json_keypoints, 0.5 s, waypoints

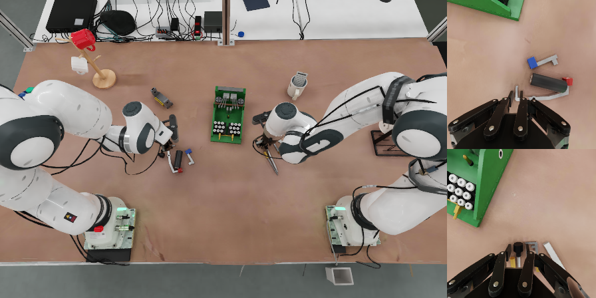R 318 -178 22, 5 3 -100, 35 -93 -1, 39. L 318 289 26, 0 -14 -99, -99 -16 3, 20. Camera -88 20 1054, 35 1 -94, 0 -100 -1
{"right": {"points": [312.0, -180.7, 142.3, 308.0, -150.0, 22.7, 328.9, -205.2, 22.3]}, "left": {"points": [318.8, 306.5, 145.2, 298.7, 285.8, 27.0, 338.1, 292.4, 25.9]}}

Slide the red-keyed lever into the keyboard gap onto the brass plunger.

{"right": {"points": [312.4, -179.9, 141.5, 308.8, -149.1, 21.9, 329.6, -204.1, 21.5]}, "left": {"points": [321.4, 304.3, 138.0, 300.2, 283.3, 20.0, 340.3, 290.0, 18.6]}}
